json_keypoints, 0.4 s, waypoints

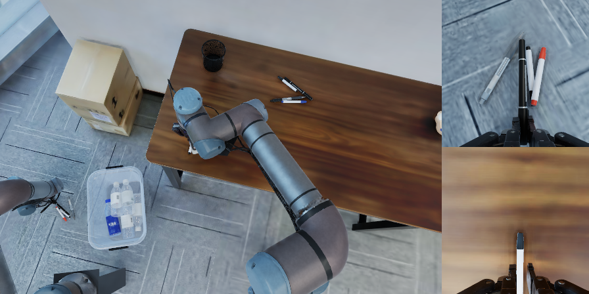R 500 -62 783, -2 0 -100, -32 -95 1, 16. L 444 755 46, -16 -16 -97, -71 70 0, 12. Camera 138 -74 1854, 28 -8 -96, -10 -99 5
{"right": {"points": [501.7, -61.8, 902.8, 505.4, -45.1, 782.7, 494.1, -78.9, 782.9]}, "left": {"points": [462.9, 774.2, 163.0, 432.7, 766.0, 46.1, 455.0, 743.8, 46.1]}}

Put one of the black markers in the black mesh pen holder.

{"right": {"points": [480.9, -54.3, 959.5, 485.4, -37.5, 839.5, 474.1, -71.1, 839.6]}, "left": {"points": [467.1, 777.7, 275.1, 446.1, 771.0, 156.8, 460.3, 756.9, 156.7]}}
